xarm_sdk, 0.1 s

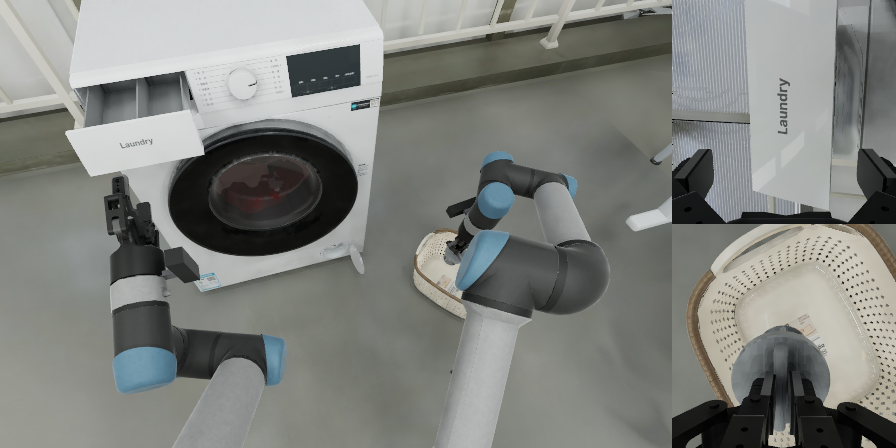R 630 -501 276, 12 0 -99, 9 -100 1, 8. L 639 232 782, 98 -2 20, 21 0 -98, 85. Camera 155 31 1273, 55 -17 -82, -29 -96 0
right.set_servo_cartesian([630.4, -500.6, 276.0, 179.2, -6.9, 5.5])
right.set_gripper_position(80)
left.set_servo_cartesian([639.1, 231.7, 782.4, -78.2, 0.3, -91.3])
left.set_gripper_position(849)

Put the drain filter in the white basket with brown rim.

right.set_servo_cartesian([626.6, -540.9, 213.4, 179.8, 0.1, 5.7])
right.set_gripper_position(3)
left.set_servo_cartesian([638.9, 231.6, 782.7, -78.2, 0.3, -91.3])
left.set_gripper_position(850)
